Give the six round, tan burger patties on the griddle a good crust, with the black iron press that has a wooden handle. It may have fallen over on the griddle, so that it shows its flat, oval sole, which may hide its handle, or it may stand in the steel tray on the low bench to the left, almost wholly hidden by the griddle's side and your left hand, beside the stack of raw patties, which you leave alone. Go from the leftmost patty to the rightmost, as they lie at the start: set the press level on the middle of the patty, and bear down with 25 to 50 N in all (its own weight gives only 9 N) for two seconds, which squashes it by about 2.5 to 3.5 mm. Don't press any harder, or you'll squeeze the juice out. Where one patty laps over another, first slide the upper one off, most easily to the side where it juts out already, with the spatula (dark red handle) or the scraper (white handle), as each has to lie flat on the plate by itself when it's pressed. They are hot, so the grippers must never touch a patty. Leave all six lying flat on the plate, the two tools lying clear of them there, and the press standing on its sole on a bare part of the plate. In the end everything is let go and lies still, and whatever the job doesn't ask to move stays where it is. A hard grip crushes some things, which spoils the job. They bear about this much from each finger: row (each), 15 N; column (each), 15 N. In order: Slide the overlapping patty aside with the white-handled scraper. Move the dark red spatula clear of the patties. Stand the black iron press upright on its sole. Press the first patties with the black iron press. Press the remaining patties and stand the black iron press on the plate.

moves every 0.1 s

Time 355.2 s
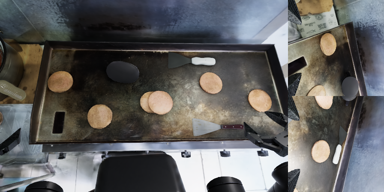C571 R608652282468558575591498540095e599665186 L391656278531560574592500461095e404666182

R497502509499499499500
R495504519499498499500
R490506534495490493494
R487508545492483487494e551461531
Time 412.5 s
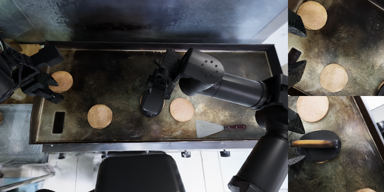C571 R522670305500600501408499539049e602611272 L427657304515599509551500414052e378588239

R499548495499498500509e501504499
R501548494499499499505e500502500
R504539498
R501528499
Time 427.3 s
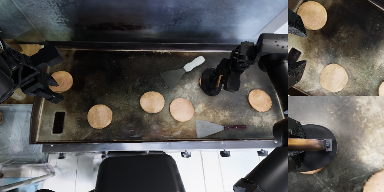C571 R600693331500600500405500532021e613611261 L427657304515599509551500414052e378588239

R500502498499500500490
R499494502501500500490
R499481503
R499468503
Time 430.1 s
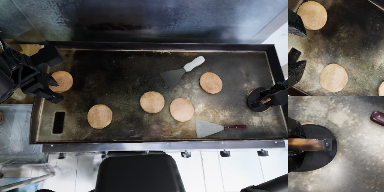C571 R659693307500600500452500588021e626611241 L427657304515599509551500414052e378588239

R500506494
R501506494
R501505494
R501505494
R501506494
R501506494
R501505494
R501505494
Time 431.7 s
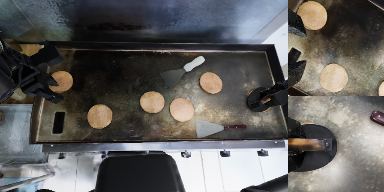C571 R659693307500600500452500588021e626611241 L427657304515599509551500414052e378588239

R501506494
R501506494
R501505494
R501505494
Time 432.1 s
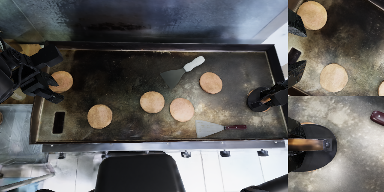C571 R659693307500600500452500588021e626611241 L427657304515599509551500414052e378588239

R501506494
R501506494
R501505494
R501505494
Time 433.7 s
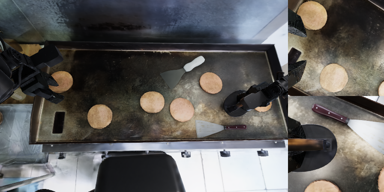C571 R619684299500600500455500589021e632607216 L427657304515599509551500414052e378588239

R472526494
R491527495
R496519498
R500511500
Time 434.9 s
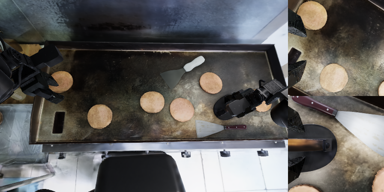C571 R615695297500600500455500589051e632608216 L427657304515599509551500414052e378588239

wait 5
R500491500
R500482500
R500465503
R499453503
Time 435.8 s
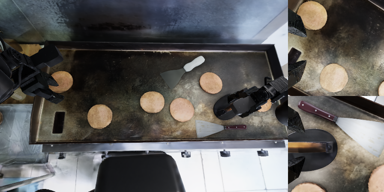C571 R615689295500600499455501589052e632607214 L427657304515599509551500414052e378588239

R499449505
R500450505
R500462504
R500474504
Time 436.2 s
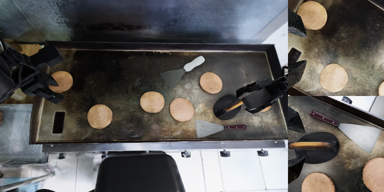C571 R615669296500600500455500589052e633606213 L427657304515599509551500414052e378588239

R500487502
R500494502
R500498501
hold
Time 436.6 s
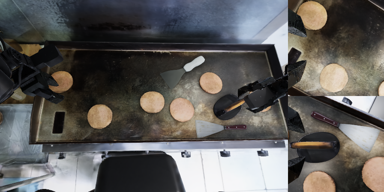C571 R615667296500600500455500589052e633606213 L427657304515599509551500414052e378588239

hold
hold
hold
hold
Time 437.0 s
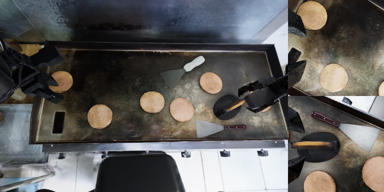C571 R615667297500600500455500589052e633606213 L427657304515599509551500414052e378588239

hold
hold
hold
hold
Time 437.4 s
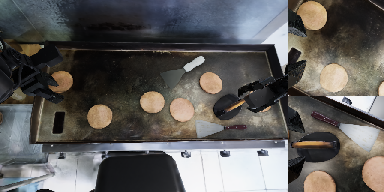C571 R615667297500600500455500589052e633606213 L427657304515599509551500414052e378588239

hold
hold
hold
hold
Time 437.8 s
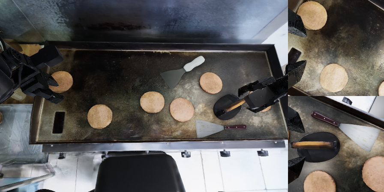C571 R615667297500600500455500589052e633606213 L427657304515599509551500414052e378588239

done
